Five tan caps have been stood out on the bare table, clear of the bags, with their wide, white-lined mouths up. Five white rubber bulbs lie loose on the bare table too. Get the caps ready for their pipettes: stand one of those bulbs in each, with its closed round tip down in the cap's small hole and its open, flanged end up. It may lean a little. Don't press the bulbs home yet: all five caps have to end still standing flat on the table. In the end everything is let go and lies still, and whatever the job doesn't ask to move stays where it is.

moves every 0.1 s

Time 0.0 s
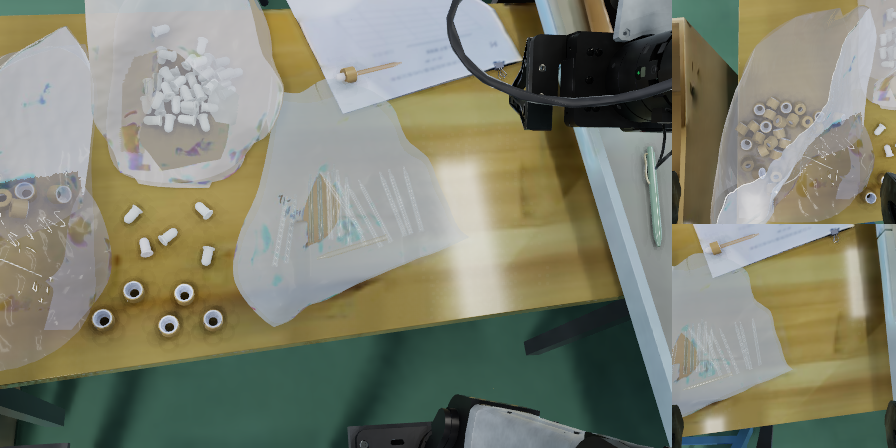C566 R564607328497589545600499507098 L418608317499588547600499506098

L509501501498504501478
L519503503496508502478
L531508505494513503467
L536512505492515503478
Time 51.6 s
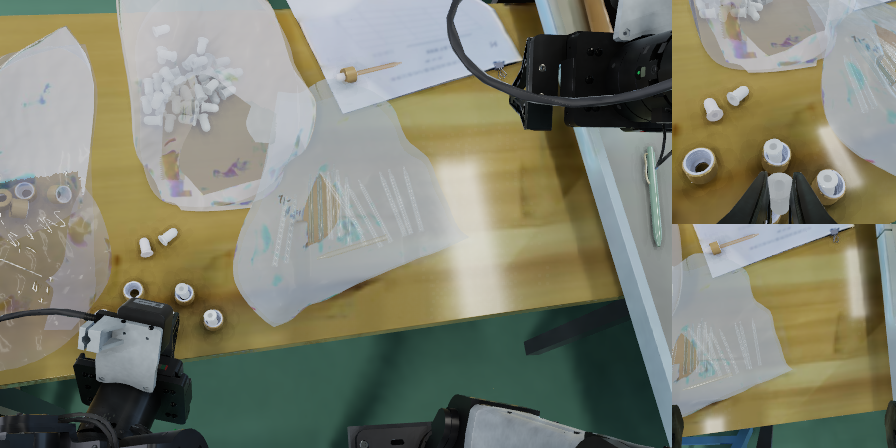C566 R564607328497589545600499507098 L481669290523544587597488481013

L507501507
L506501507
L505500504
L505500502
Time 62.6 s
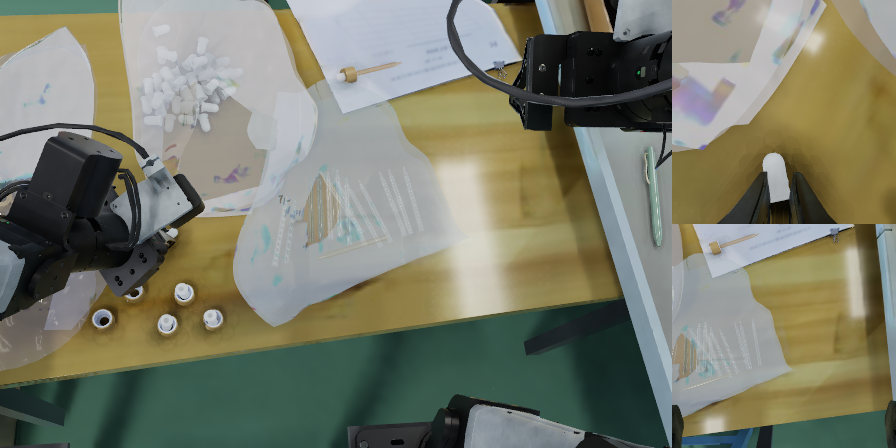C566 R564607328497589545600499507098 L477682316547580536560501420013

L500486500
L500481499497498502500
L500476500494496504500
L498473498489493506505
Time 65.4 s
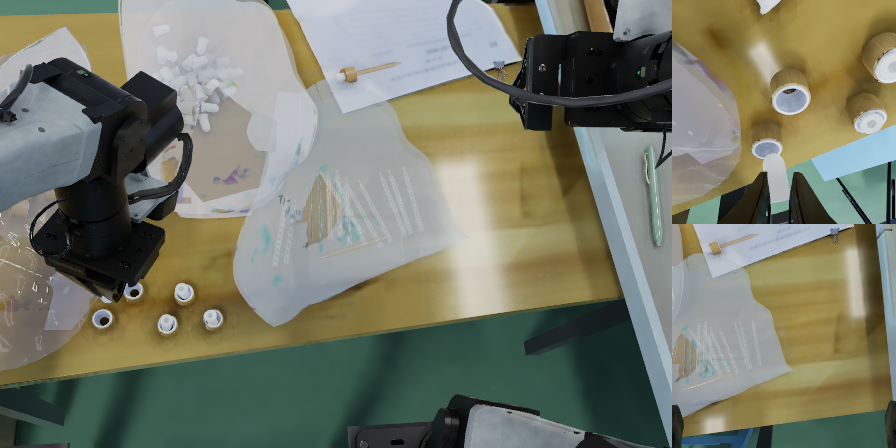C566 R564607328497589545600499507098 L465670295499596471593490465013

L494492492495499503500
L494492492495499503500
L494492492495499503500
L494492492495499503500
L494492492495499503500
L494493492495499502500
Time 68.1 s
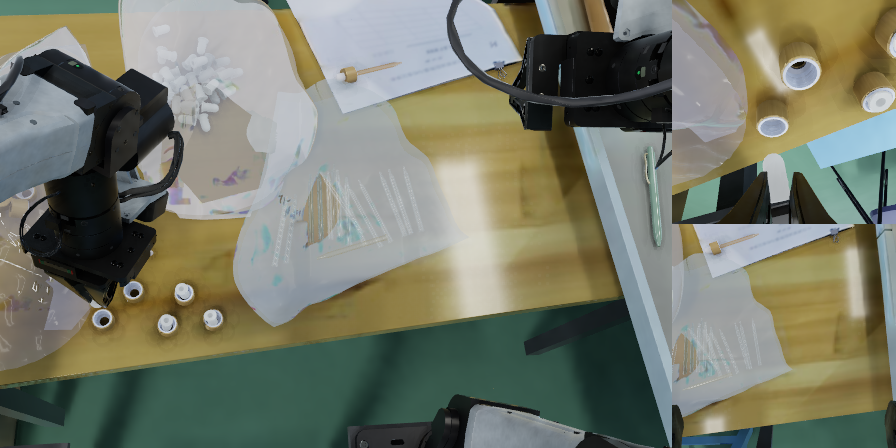C566 R564607328497589545600499507098 L463668293498594466594490468013

L502508499499502497500
L502508500
L502507500
L501507500
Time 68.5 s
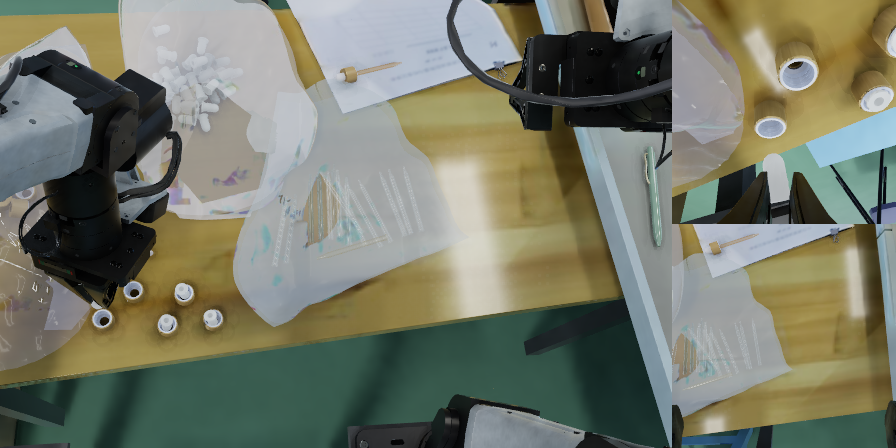C566 R564607328497589545600499507098 L464668293499594465594489467013

L501506500
L501506500
L501506500
L501506500
L501506500
L501506500
L501504501
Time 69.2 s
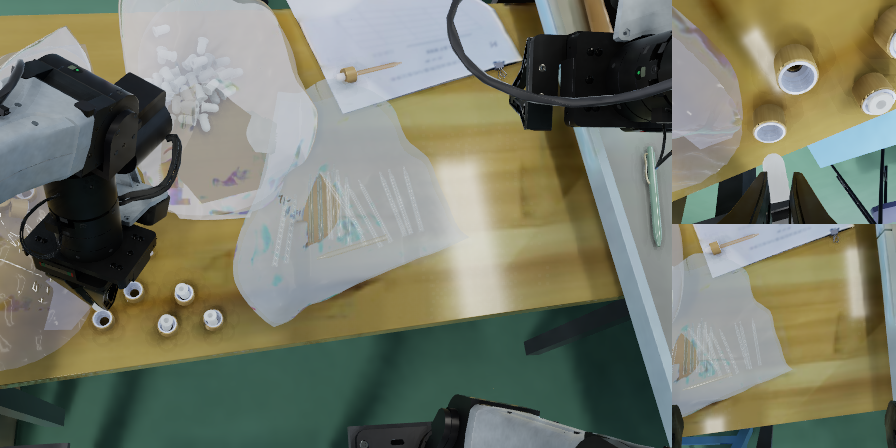C566 R564607328497589545600499507098 L464669293500594465593488466013

L501502501
hold
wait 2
L499505498498500501500
L498509496495500502500
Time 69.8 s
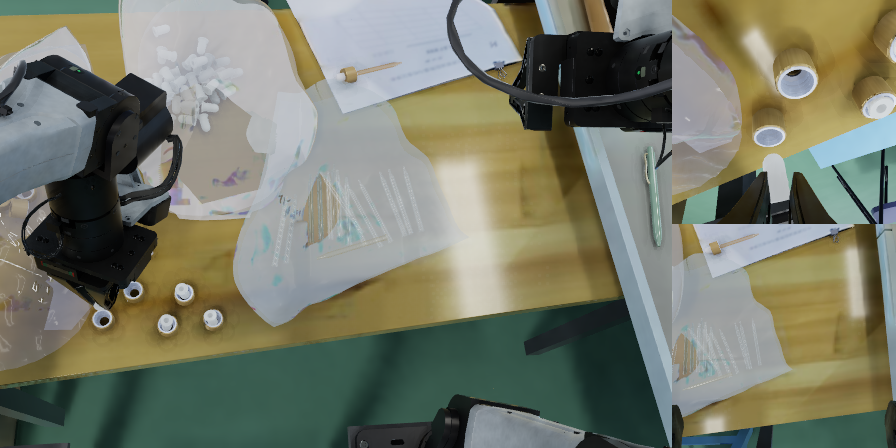C566 R564607328497589545600499507098 L464670293499593464593488466013

L497513495493500504500
L497514494492500504500
L497513494493500504500
L497511495494500503500
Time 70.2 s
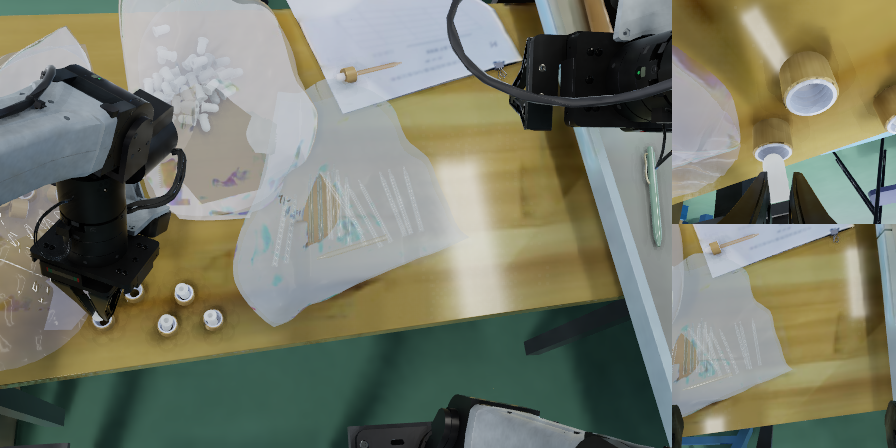C566 R564607328497589545600499507098 L463675291496590456594489467013

L498508496495500503500
L498506496496500502500
L498503497497500502500
L499501498
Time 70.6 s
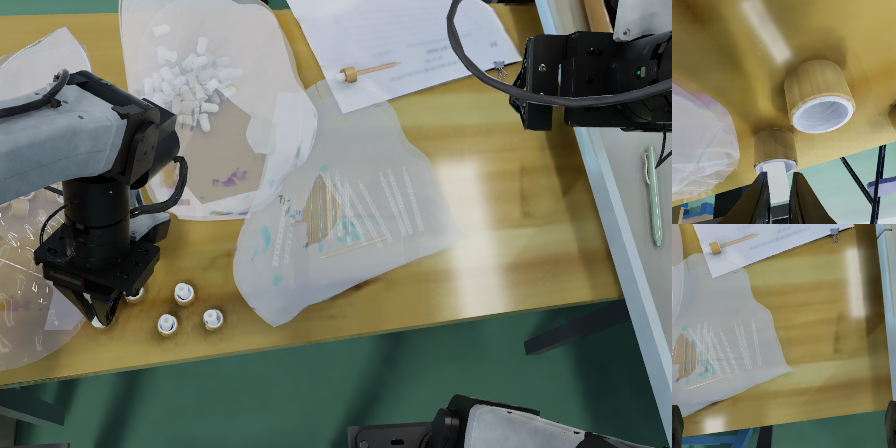C566 R564607328497589545600499507098 L462677290494588453594489468013

L499500499499500501515
L499499499499500501515
L499499499499500500510
hold
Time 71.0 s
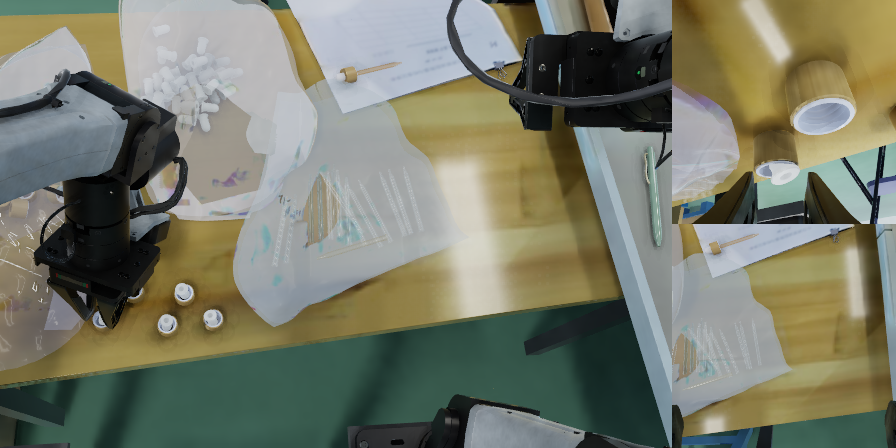C566 R564607328497589545600499507098 L462677290494588453594489468026

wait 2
L501494501502500499500
L502488504505500498500
L503483506508500497500
L504478508511500495500
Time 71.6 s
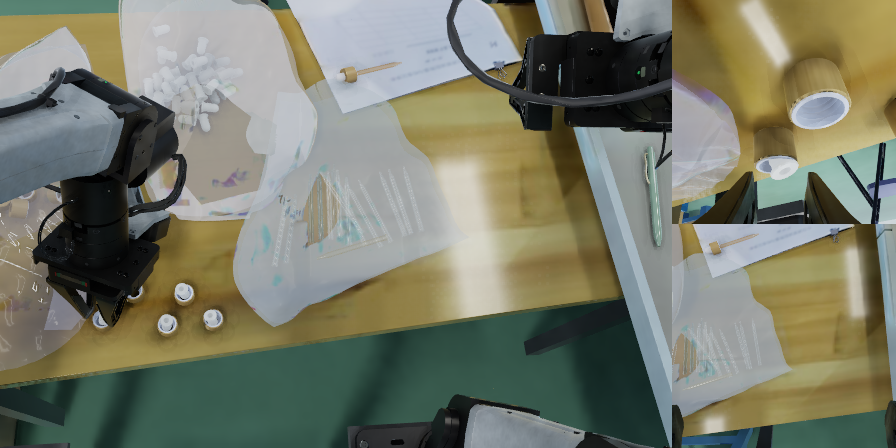C566 R564607328497589545600499507098 L463677291495589454594489467026

L504479507513498497500
L504482504513496499500
L503486504516491501508
L503487506519488503508
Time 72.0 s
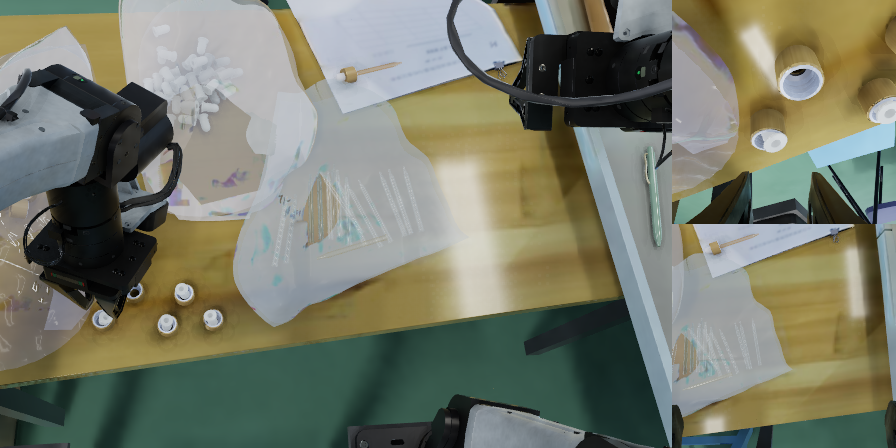C566 R564607328497589545600499507098 L464672292499593464594489469030

L505487511523486503508
L506488516524484504500
L507491520525483504506
L507493523526482504500
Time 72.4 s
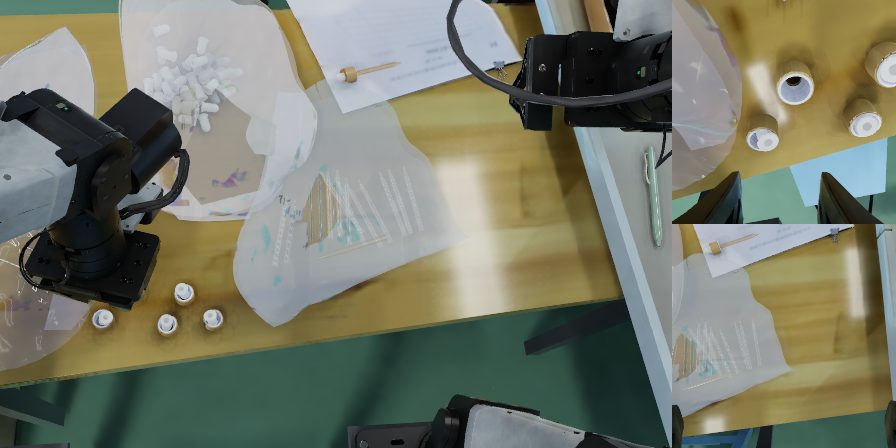C566 R564607328497589545600499507098 L466668293500598482598496479039

L508494525526482504500
L508493527527481503500
L509493528528481503500
L509494528528481502500
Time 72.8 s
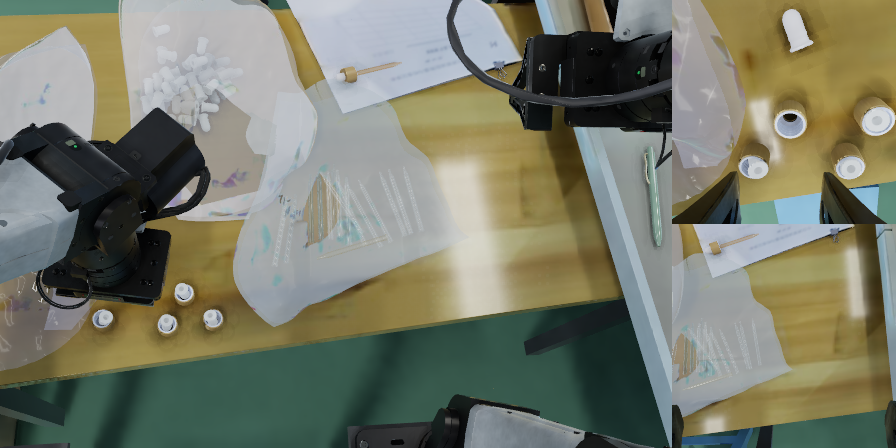C566 R564607328497589545600499507098 L469669297497600504600504494041

L509495529529480502500
L508495530529480501500
L508495530530480501500
L508495529530480500500
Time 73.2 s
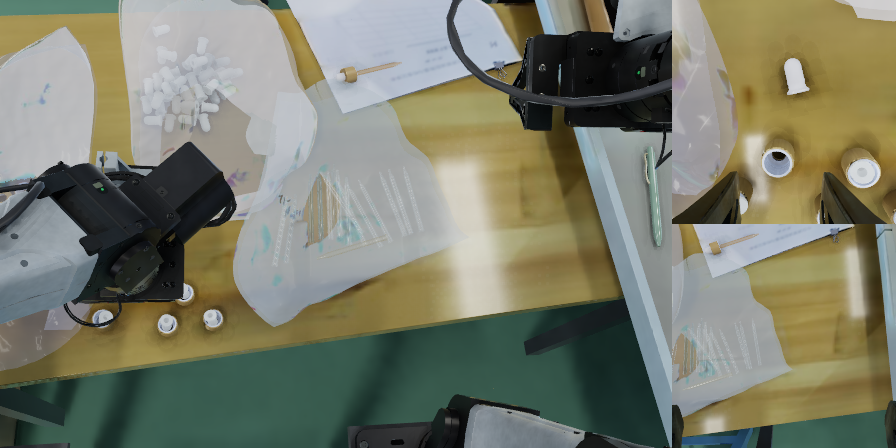C566 R564607328497589545600499507098 L471671301491597523599507509041

L506493525525484499500
L505494523523485499500
L504495521522486500500
L503497519522487500500
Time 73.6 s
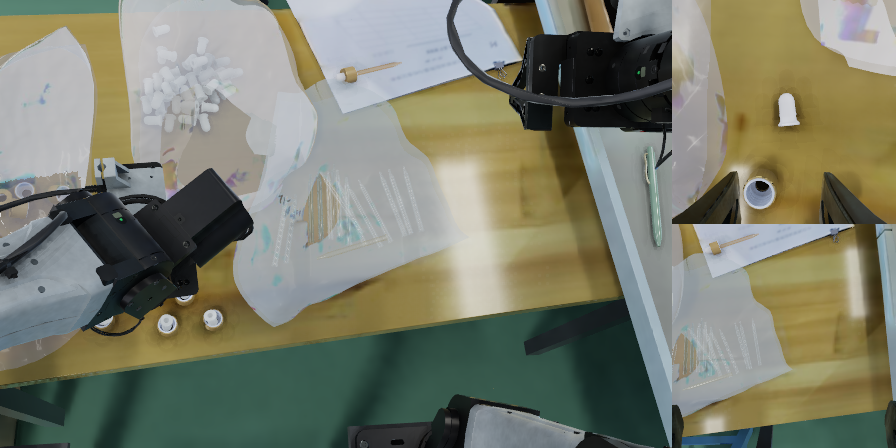C566 R564607328497589545600499507098 L473672305487592538598505521041

L502499516521487501500
L501500516521486500500
L502500515522486500500
L501497514519489500500
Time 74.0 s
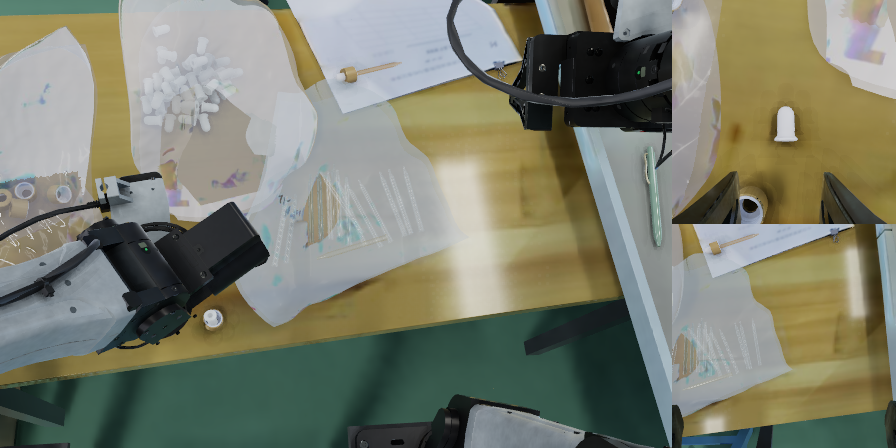C566 R564607328497589545600499507098 L473675306481586547595504531041

L501493513515492499500
L500490512512494498500
L500491510510496499500
L500492509508497499500
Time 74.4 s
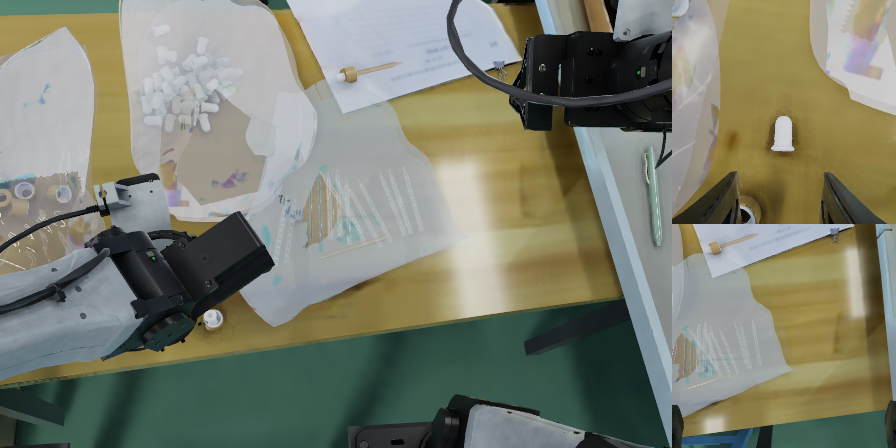C566 R564607328497589545600499507098 L473675307479584551594502534041

L500492508507497500500
L500492508507498500500
L501492507507498500500
L500492507507498500500
L500492507507498500500
L500492508507498500500
L500492508507498500500
L500492507507498500500
L500492507507498500500
L500492507507498500500
L500492508507498500500
L500493507507498500500
L501493506506498499500
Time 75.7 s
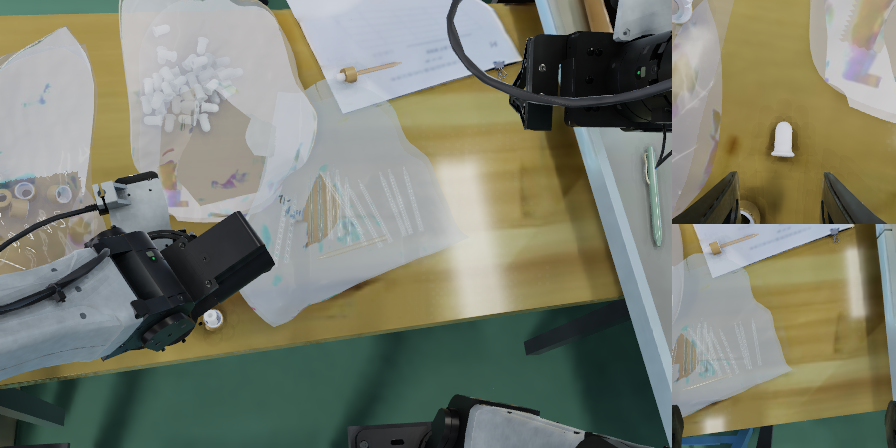C566 R564607328497589545600499507098 L473674308479583552594502535041

L501494505505498499500
L501494505505499499500
L501494505505499500500
L501494505505499500500
L501494505505499500500
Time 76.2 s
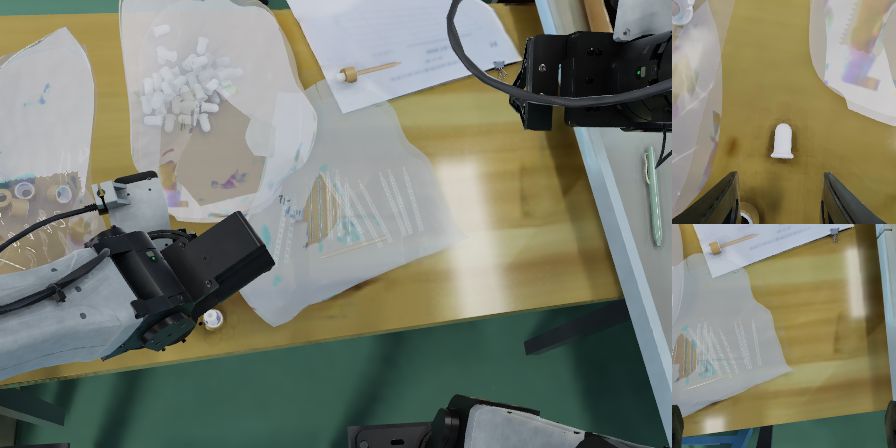C566 R564607328497589545600499507098 L473674308479582553593501536041

L501495505505499500500
L501495504504499499500
L501495504504499499500
L498502506504502499500
L496508508504504499500
L497507508504504500500
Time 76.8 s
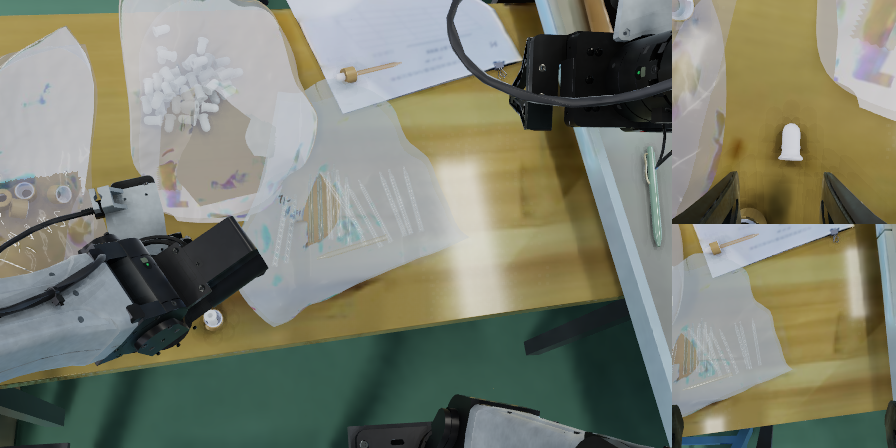C566 R564607328497589545600499507098 L471677308478582553594502534041

L501505511504503499500
L505503512505503498500
L503507510504502498500
L501506508503501499500
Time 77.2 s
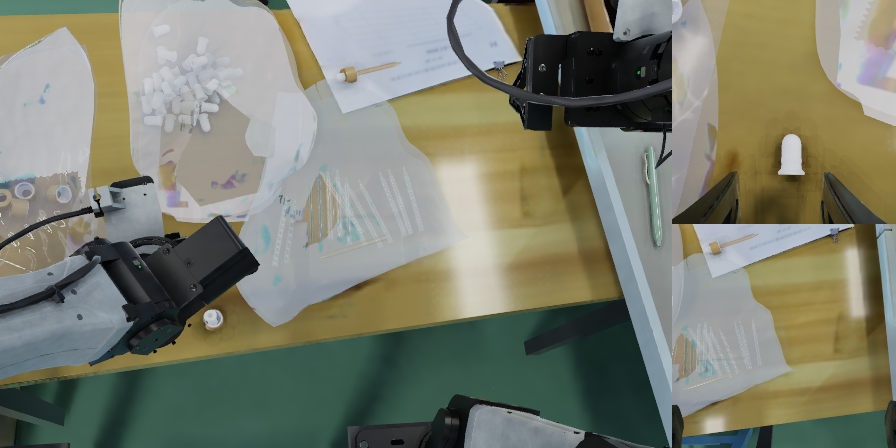C566 R564607328497589545600499507098 L471679309480581555595501533041

L502505508503501499500
L503504508503501499500
L502505507
L502504507
